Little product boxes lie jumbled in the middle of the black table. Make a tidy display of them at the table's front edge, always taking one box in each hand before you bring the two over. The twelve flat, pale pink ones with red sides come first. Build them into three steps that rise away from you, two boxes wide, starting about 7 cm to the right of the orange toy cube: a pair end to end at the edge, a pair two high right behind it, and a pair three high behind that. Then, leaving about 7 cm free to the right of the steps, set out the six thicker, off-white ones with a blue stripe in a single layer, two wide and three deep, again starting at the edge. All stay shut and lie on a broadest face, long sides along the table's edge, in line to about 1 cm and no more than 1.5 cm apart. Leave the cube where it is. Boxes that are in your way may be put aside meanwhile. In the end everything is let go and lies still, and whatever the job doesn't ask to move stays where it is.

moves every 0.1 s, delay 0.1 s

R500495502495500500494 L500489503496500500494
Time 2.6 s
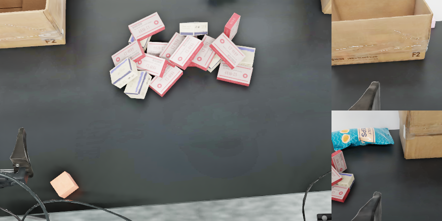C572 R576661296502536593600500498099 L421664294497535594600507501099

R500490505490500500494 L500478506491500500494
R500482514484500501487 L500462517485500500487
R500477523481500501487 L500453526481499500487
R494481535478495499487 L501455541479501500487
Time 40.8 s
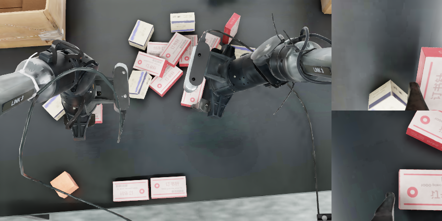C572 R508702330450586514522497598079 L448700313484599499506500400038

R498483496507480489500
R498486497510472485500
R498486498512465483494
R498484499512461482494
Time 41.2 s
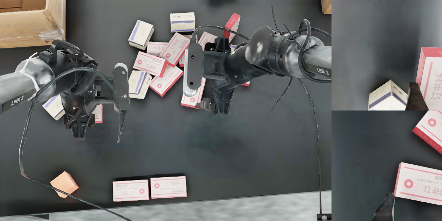C572 R507698330460591510494486599076 L448700313484599499506500400038

R498483499511459481487
R499483499510458481487
R500483499509458481488
R500484499507457482493
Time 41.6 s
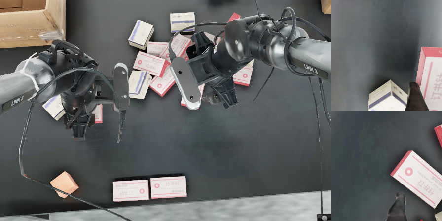C572 R505694329472596506453481586060 L448700313484599499506500400038

R500485499505455482500
R500487498503455482500
R501488498501459483500
R501488498500462485500
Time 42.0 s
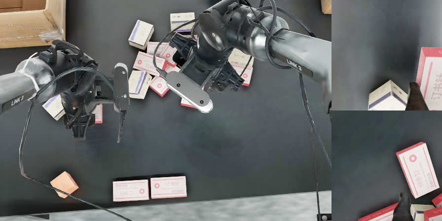C572 R503689328489599501413490548056 L448700313484599499506500400038

R501496499499472489500
R500504499499480492500
R500505499500489495500
R500502499500494497500
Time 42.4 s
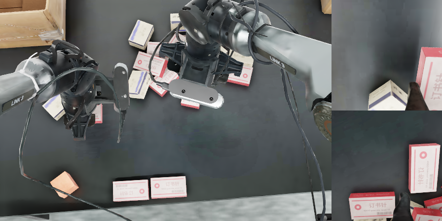C572 R503690327498600499403499525056 L448700313484599499506500400038

R500499500500497498500
hold
hold
hold
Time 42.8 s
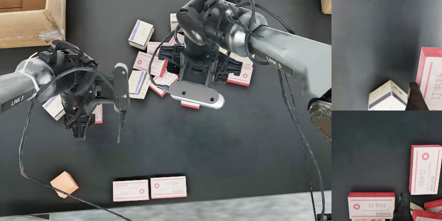C572 R503690327499600499403499524056 L448700313484599499506500400038

hold
hold
hold
hold
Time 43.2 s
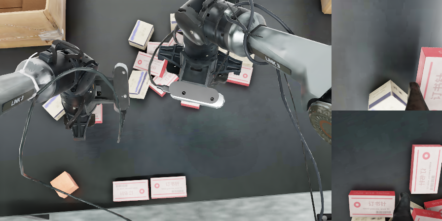C572 R503690327500600499403500523056 L448700313484599499506500400038

hold
R501512503
R502524506500502500500
R501534509
R500539511
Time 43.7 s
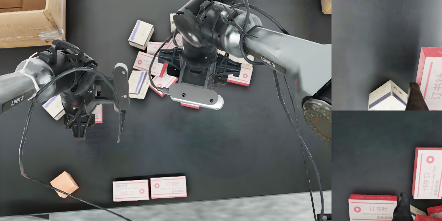C572 R502695327501600497403502522056 L448700313484599499506500400038

R501537508
R502533505
R502526503
R503522502
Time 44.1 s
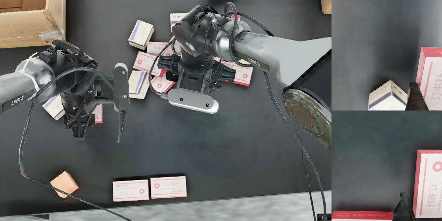C572 R502706329501600498403501523056 L448700313484599499506500400038

R503518502
R503515502
R501507502
R499500502502500501500
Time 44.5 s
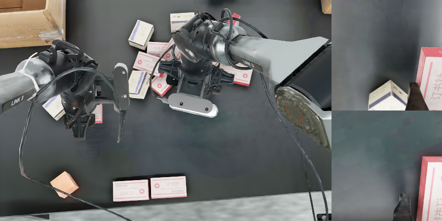C572 R502710329500600498403501523056 L448700313484599499506500400038

R499498502502500501494
R500498502501501501494
R500498502501501501494
R499498502
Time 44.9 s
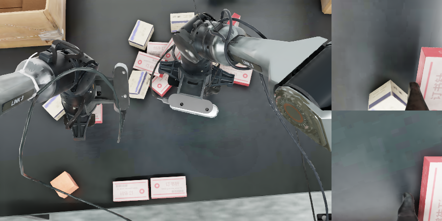C572 R502710329501600498403501523050 L448700313484599499506500400038

R499498502501501501495
R499498502
R499498502501501501487
R499498501501501501487
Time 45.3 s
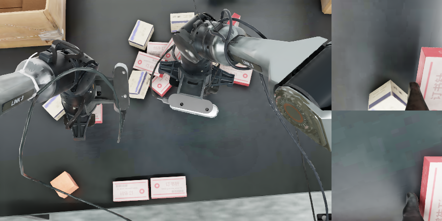C572 R502710329501600499403501523039 L448700313484599499506500400038

R499498501501501501487
R500499501501500501494
R501500500500500500494
R501501499500500500494
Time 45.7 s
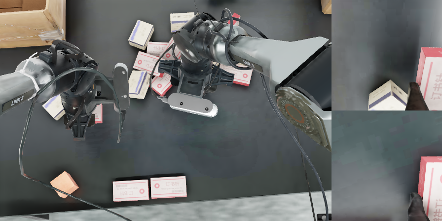C572 R502710329500600499403500523038 L448700313484599499506500400038

R501488499500500500504
R502476498
R502467498
R503466496
